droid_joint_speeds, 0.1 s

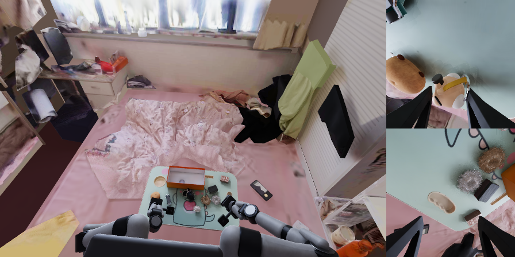R joints -46 87 -75 -133 -49 1 -35, 343 -208 133, 39 16 -91, 53 77 37, 60. L joints -11 64 -64 -133 -73 67 -62, 348 226 31, 39 29 -87, -92 10 -38, 37. Camera -122 -30 1197, 71 4 -71, 7 -100 2

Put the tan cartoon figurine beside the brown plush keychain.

[0.00, 0.00, 0.00, 0.00, 0.00, 0.00, 0.00, 0.31, 0.01, 0.05, 0.02, -0.03, 0.04, -0.07, 0.05, 0.43]
